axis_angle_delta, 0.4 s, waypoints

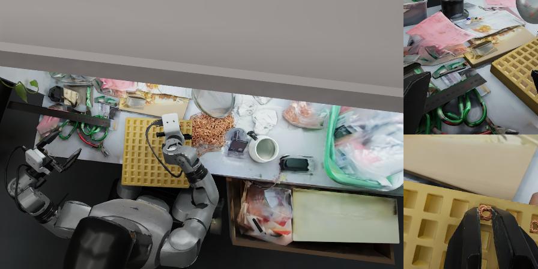R 315 -2 51, 55 26 -79, 42 -91 0, 10. L 163 276 174, 88 -38 -27, -39 -92 4, 82. Camera 248 -124 1011, 6 2 -100, 29 -96 0

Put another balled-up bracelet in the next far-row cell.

right position: 0.1 -0.1 -0.4; rotation: -0.23 0.95 0.21 0.2; gripper: 0.3
left position: 0.0 0.0 0.0
